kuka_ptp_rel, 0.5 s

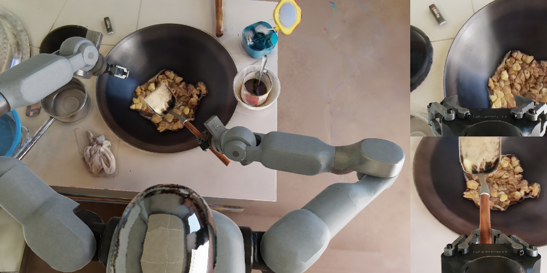R joints 6 43 -70 126 104 -38 43, 375 -18 78, 35 38 -86, 73 -69 -1, 20. L joints -48 -37 108 -90 -131 41 -23, 580 306 125, 34 -6 -94, -18 -98 0, 101. Camera 4 -45 1211, 31 1 -95, 6 -100 1

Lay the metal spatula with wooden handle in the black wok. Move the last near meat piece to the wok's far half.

R: PTP_REL {A1 5.59, A2 2.65, A3 -4.70, A4 -2.25, A5 4.87, A6 2.58, A7 0.78}
R: GRIP(0.0)
L: PTP_REL {A1 -6.62, A2 -0.28, A3 7.32, A4 -1.61, A5 -0.83, A6 -1.11, A7 2.45}
L: GRIP(101.8)
